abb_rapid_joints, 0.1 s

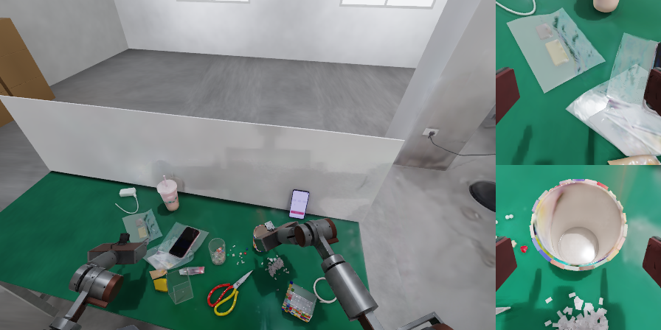R joints 123 -97 -108 -56 11 55 -12, 583 -75 111, 50 27 -82, 47 -88 0, 84. L joints -79 -89 102 -101 16 45 -20, 543 434 132, 74 2 -67, 3 -100 0, 84. Torso joints 168. Base. Camera 59 -2 950, 75 0 -66, 0 -100 0
T_ROB_R: MoveAbsJ [123.1,-96.8,-107.7,-56.3,11.1,55.4,-11.9], vmax, fine, tool0;
T_ROB_R: g_MoveTo 84.0;
T_ROB_L: MoveAbsJ [-79.5,-88.8,102.1,-101.1,15.6,44.6,-20.0], vmax, fine, tool0;
T_ROB_L: g_MoveTo 84.0;
Set_torso [168.0];
Set_base [0.0,0.0,0.0];

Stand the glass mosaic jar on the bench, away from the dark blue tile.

T_ROB_R: MoveAbsJ [124.8,-96.4,-110.1,-52.8,12.7,53.1,-10.8], vmax, fine, tool0;
